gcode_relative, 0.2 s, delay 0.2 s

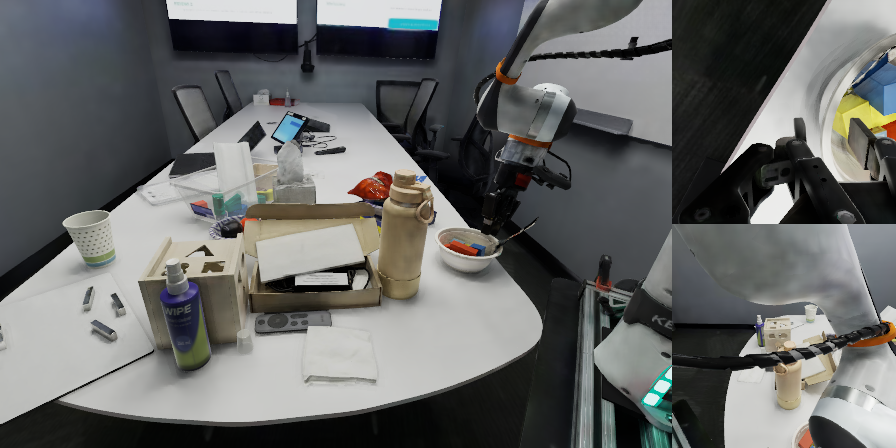R 295 -282 71, 10 31 -95, 31 89 32, 37. Camera 180 551 447, 52 -73 -44, -81 -59 2

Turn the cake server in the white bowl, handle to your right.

G91 G1 X-11.2 Y23.5 Z24.2 A-5.9 B5.1 C1.0 S87.4
